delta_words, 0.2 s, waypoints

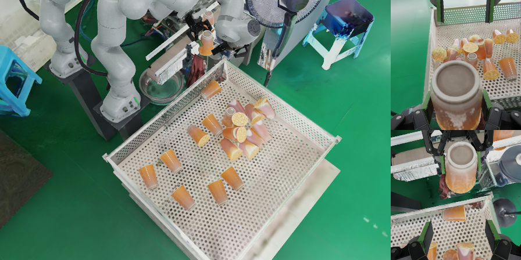R 129 1179 1091, -33 83 45, 81 0 59, 81. L 66 1234 1193, 56 49 -66, -76 0 -64, 72. Camera 1399, 0 88 47, 100 0 0

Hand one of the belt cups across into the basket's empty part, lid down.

R left 4 up 4 away 1 tipaway 1 ccw 1 tipleft 2 close 1 L right 21 down 4 near 30 ccw 1 tipleft 1 close 41
